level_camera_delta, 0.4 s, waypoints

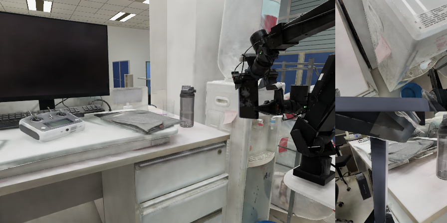R 348 155 781, -100 3 -7, -6 19 98, 9. L 317 74 800, -3 66 75, 100 -2 6, 87. Camera 278, 0 21 98, 100 0 0

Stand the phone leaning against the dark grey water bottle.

R500500500500500500491 L500501500500500500459
